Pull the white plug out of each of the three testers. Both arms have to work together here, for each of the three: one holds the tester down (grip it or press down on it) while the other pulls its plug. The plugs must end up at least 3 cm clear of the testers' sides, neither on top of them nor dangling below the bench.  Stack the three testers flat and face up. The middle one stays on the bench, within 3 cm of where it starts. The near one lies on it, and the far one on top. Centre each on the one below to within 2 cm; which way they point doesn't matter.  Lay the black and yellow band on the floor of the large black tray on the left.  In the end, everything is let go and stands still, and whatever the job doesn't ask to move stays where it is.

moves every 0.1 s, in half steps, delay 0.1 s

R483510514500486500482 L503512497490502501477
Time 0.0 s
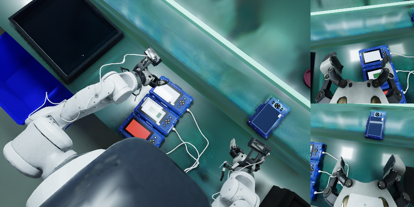C576 R591712256544562566583500445121e524702154 L500705337562559552565499424120e391688274

R468520527500472500482 L503522495480504501477
R461530534500466500471 L506526498476502502462
R458532537500464500480 L507528499474502501474
R456532538501464502473 L509530498472504501465
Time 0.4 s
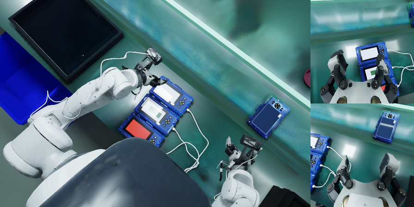C576 R583717263527561575594501465088e527701153 L501711335562568539563487423078e394689275

R457530539501464502483 L506532498473504502477
R457530539500462500477 L507530499473504502470
R457530539502462499485 L507532496472504501481
R459530538502464499481 L507530499473504502475
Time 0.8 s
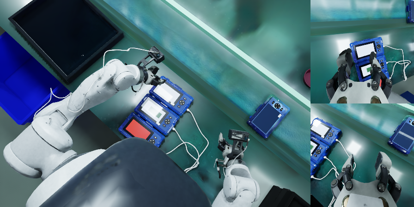C576 R574722271506560580600501492059e532700154 L502718333562575522560472425041e399690278

R456532538500464500488 L506532498473504502483
R457530539500462500484 L509530498472504501479
R457528539501462502489 L507532496470502502487e514488535
R460528540501462502487 L509530498471502504486e513484539
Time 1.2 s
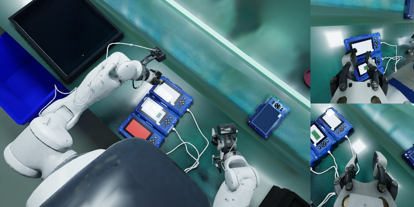C576 R566728278486559579599501516042e538699159 L503724331562579505558459430019e403690281

R459530541500462500492 L503532500474504504492
R459528541500464500491 L506532498473506502488
R456528541503464500495e555476548 L507534496471504504492
R457528542503464500500e559470552 L510532494471504504500e521482537
